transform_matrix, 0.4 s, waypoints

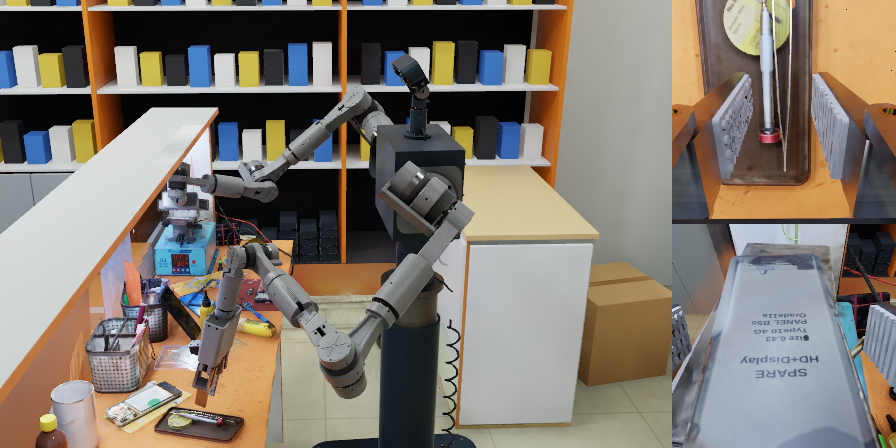R 612 -458 195, 4 -91 -42, -100 -3 -5, 79. L 505 383 70, 24 -10 -97, -36 -93 0, 32. Base. Camera 374 1737 929, -9 -93 -34, -99 10 0
right matrix: -0.036 -0.998 0.045 0.612 -0.419 -0.026 -0.908 -0.458 0.907 -0.052 -0.417 0.195; gripper: 0.079
left matrix: 0.903 -0.359 0.238 0.505 -0.345 -0.933 -0.097 0.383 0.257 0.005 -0.966 0.070; gripper: 0.032
base: 0.000 0.000 0.000

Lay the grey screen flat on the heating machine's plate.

right matrix: -0.034 -0.999 0.037 0.612 -0.344 -0.023 -0.939 -0.461 0.938 -0.045 -0.343 0.209; gripper: 0.066
left matrix: 0.902 -0.359 0.239 0.505 -0.345 -0.933 -0.097 0.382 0.258 0.005 -0.966 0.070; gripper: 0.034
